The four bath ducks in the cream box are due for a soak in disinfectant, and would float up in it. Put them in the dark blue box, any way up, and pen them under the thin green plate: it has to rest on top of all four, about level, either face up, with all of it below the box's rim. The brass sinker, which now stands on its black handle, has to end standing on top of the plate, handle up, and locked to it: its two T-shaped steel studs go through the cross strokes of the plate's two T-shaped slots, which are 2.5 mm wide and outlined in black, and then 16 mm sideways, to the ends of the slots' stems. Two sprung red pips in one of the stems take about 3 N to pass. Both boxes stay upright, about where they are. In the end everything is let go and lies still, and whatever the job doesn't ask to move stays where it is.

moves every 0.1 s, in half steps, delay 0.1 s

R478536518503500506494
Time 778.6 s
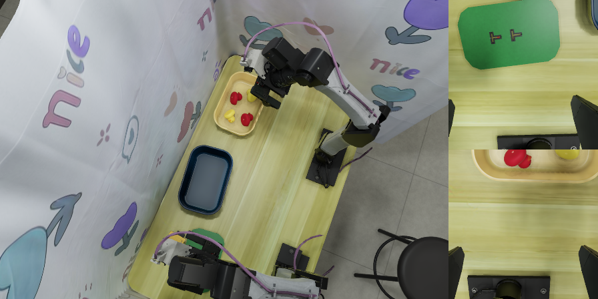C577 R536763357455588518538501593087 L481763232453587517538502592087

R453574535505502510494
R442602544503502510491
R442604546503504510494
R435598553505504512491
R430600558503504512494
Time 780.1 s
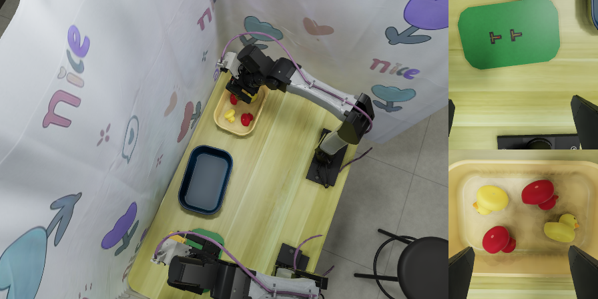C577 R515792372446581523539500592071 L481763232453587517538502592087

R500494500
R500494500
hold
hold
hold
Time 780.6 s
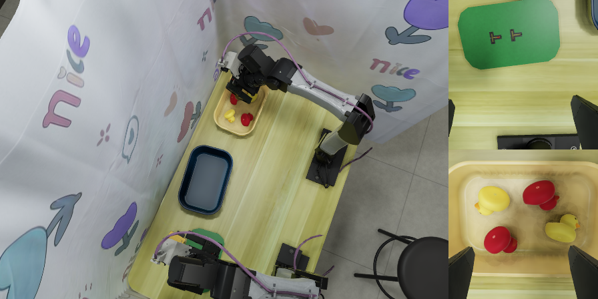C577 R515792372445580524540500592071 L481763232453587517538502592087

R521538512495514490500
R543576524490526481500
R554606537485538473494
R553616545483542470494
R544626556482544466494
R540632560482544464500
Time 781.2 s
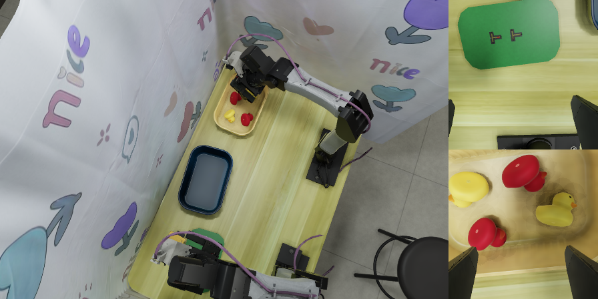C577 R523808377460588524557503582065 L481763232453587517538502592087

R529594543489532473500
R521554524496518482500
R509520511501508490500
R507514509501504492500
R507514507501504492500
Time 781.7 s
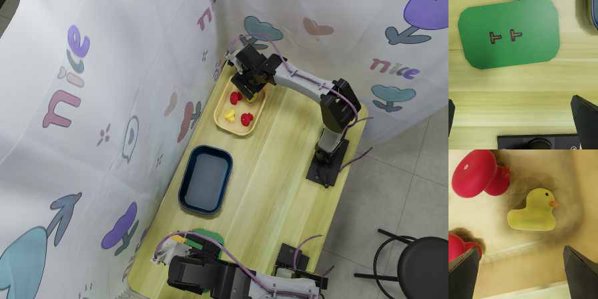C577 R526818382471593524567502574063 L481763232453587517538502592087

R507514507501504492500
R505512506501502494500
R502508504
R500504502
hold
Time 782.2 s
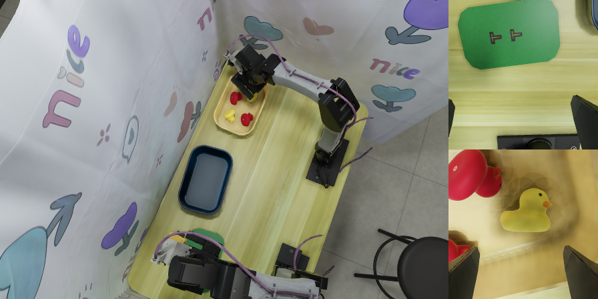C577 R527820383474593525568500573063 L481763232453587517538502592087

hold
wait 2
R504526500
R510554499
R517580492
R519592490493500495500
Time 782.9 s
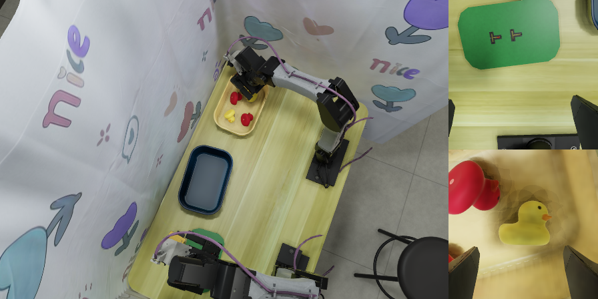C577 R526824384472592527568499573063 L481763232453587517538502592087

R510574495493498495500
R504558500495498494500
R502532502
R506516497
R510508495
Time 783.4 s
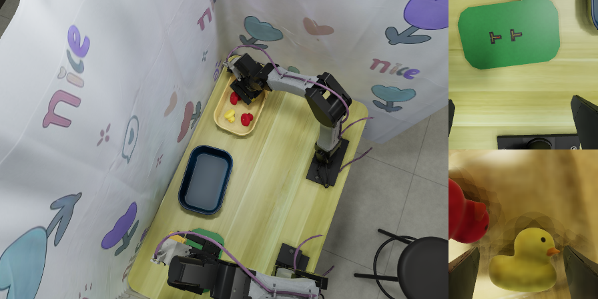C577 R526836384474593525568499573063 L481763232453587517538502592087

R508506495
R508506495
R508506495
R508506497
R504502500
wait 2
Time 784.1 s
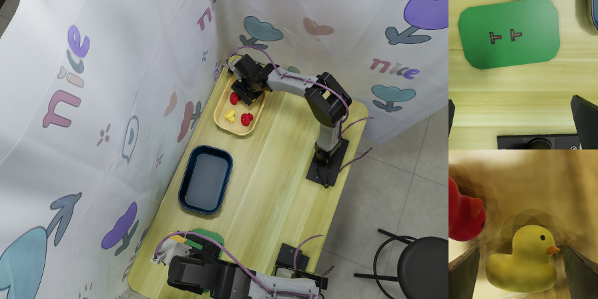C577 R527837383475594525568499573063 L481763232453587517538502592087

hold
R500500500498500502466
R500498500498500502466
R500500498498500502481
R498500498500500500489
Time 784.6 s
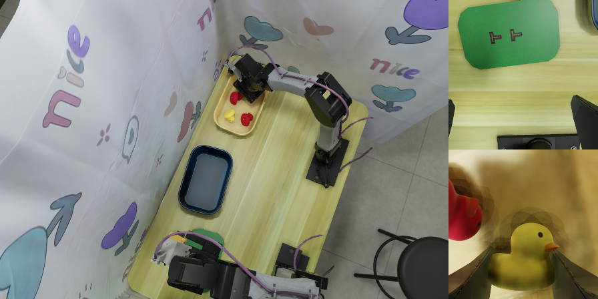C577 R527837384475594525568499573040 L481763232453587517538502592087

R500500498500500500489
R500500498500500500489
R492460505
R483420514
R478384518
R467362528509500511490
R471376491509498511490
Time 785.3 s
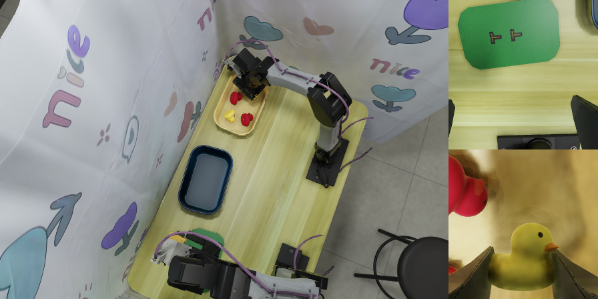C577 R528826383480596520568499573040 L481763232453587517538502592087

R466390459509494513490
R453422410509490511490
R436446372507486509490
R432466350505486508490
R442482349502490502490
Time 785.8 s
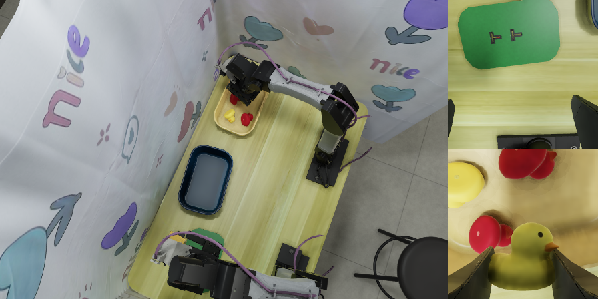C577 R518813365472594520558500581040 L481763232453587517538502592087

R445488353504494500490
R443486357504496502490
R439486360504496504490
R433484362504498504490
R427486363504498504490
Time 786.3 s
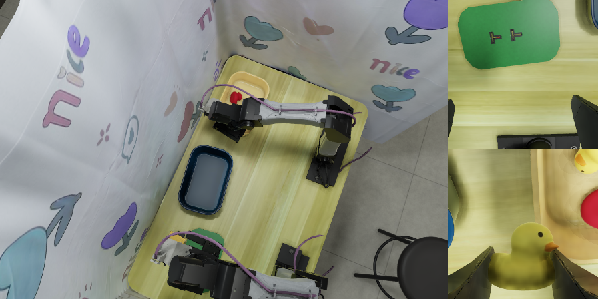C577 R508813336471594516547499588040 L481763232453587517538502592087

R425486361504496504490
R425486359505496506490
R425486357505496508490
R425488357505500508490
R427488357503504508490
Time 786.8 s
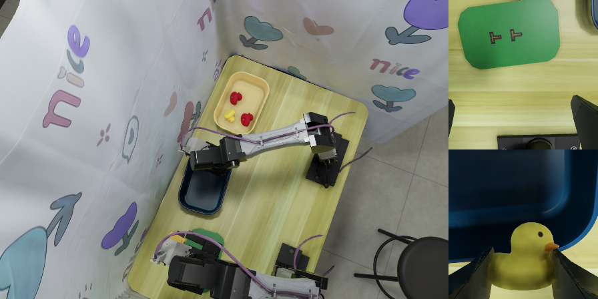C577 R493813302470595514536498593040 L481763232453587517538502592087

R442508387503508508490
R459530416503510508490
R482556458505510506490
R488574481505508506490
R502590498506508501490
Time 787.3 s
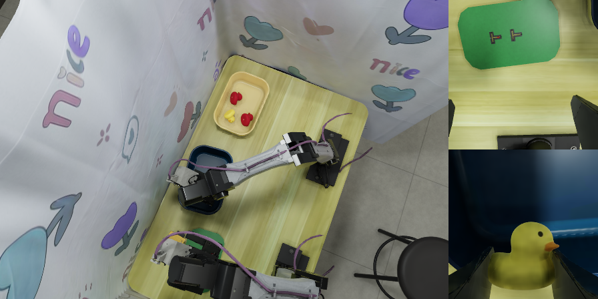C577 R485820286468594513537500593040 L481763232453587517538502592087

R510600499506506497490
R502582496506504497490
R495562494506504497490
R493534493506504499490
R497518494506504499490
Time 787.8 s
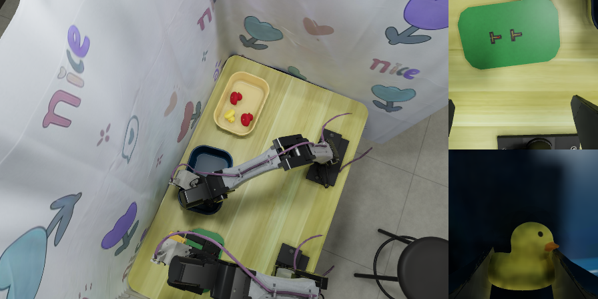C577 R485835286468594514538499593040 L481763232453587517538502592087

R499508494504502502490
R497504494
R497504494
R500504496
R500504496
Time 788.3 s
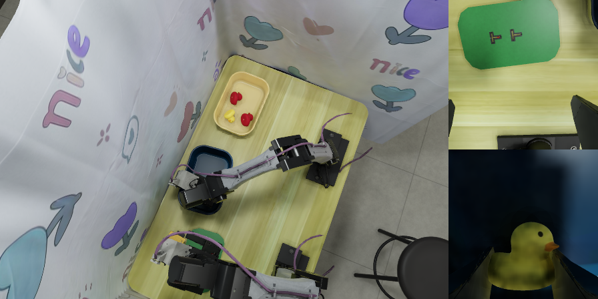C577 R485836286468594514538499592040 L481763232453587517538502592087

R500504496
R500502496
hold
hold
hold
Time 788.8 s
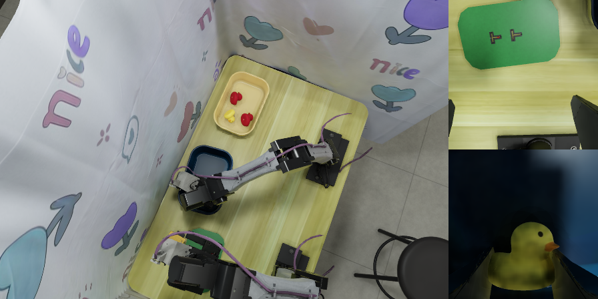C577 R485837286468593516539498592040 L481763232453587517538502592087

hold
R498498498500500500520
R498498500500500500520
R498498498500500500515
R498496498
